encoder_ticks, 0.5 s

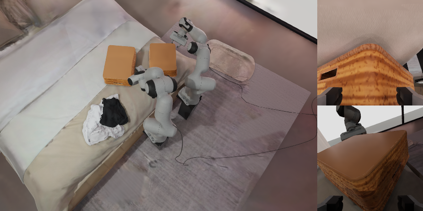R joints -64 -29 -143 -125 -105 120 -156, -474 119 595, -3 84 -54, 95 -14 -29, 65. L joints 123 74 25 -48 16 74 87, -533 600 533, 8 -87 -49, 99 10 -3, 64. Camera 184 -469 2010, -24 26 -94, 74 67 0
1323,1719,416,623,848,3419,271,65,3449,2892,2328,1502,2229,2887,3038,64

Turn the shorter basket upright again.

1326,1627,395,699,812,3415,246,66,3448,2878,2325,1478,2229,2902,3039,66
